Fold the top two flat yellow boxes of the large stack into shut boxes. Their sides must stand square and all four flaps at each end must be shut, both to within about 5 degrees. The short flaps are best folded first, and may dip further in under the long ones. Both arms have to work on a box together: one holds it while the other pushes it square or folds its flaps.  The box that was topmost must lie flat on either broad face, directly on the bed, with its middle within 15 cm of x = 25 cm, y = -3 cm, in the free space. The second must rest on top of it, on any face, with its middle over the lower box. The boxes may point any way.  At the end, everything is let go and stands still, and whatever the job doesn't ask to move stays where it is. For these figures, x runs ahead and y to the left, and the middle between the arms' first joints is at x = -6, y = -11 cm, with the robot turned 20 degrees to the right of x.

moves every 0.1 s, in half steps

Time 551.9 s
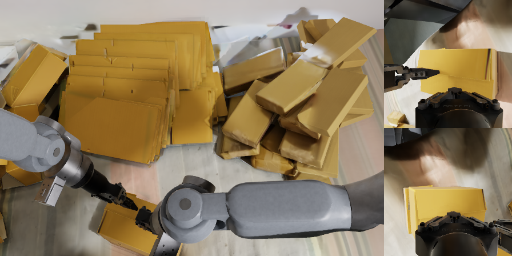C562 R469719301462591515414459532000e586638291 L465723312554582481423558529000e406573303

R504518502e505526491 L496504496
R502512500 L496504496
R502508500 L494504497
R502510500 L496504496
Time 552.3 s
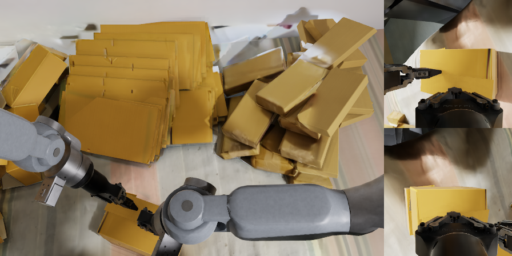C562 R469722301462591515414459532000e586641289 L465723312554582481423558529000e406573303

R504514498 L496504496
R506514497 L496504496
R504508498 L496504496
R504506498e502514496 L496502496
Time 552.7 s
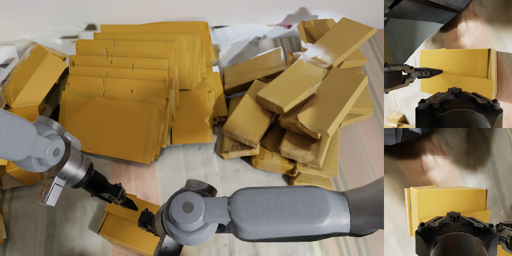C562 R469723301462591515414459531000e587642289 L465723312554582481423558529000e406573303

R504506498e502512496 L496502496
R504506498 L496502496
R504506498 L496502496
R504506498 L496502496
R504506498 L496502496
R504506498 L496502496
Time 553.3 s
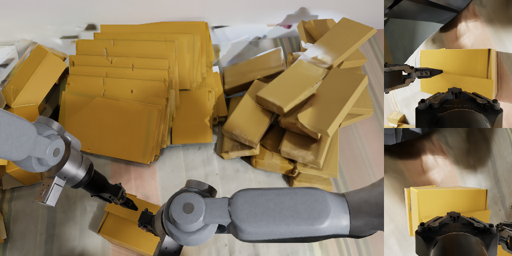C562 R469723301462591515414459531000e587643289 L465723312554582481423558529000e406573303

R521460494498502498500 L469466512498502500500
R537416490498504498500 L444428525498504500500
R544398497504502502540 L432424538502500502540
R551412492504500504540 L427436529502500502540
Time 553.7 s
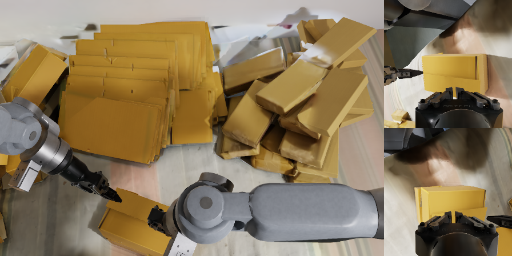C562 R478709298463592514415461534018e595636286 L454711314553582477424558529018e403564294

R557422487502500502540 L426440521502500500540e476466446
R557422489502500502540 L426440523504498500540e480468448
R557420489504498502540 L426440523502498500540
R557420489504500502540 L426442521502498502540
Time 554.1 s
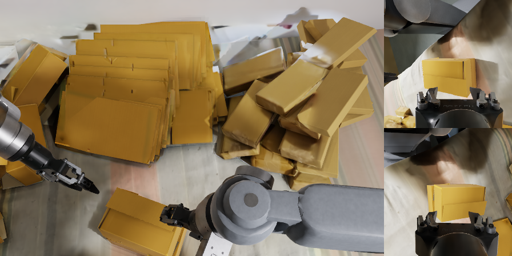C562 R491695295463592514415461534074e606629278 L439699316554581477424558529075e400559285

R532450496504500502533 L454466519504498502534
R506480503504500502520 L485488512502500502521e508492497
R498496500500498500509 L500496504500500500509e511498505
R498496502 L498498504
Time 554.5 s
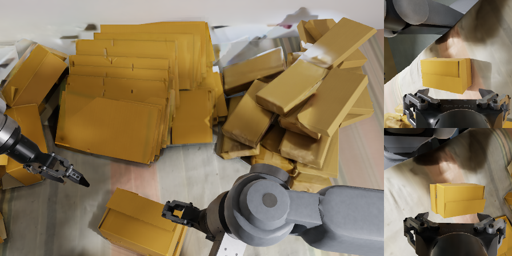C562 R494691294463592514415460534101e610626274 L435696318553582478423557529102e401557283

R496496504 L498498504
R496494502 L500498504
R498496502e500490500
hold
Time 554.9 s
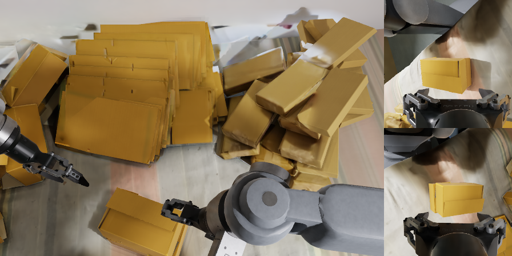C562 R493690295463592515415460533101e610626274 L435696318553582478423557529102e401557283

hold
hold
hold
hold
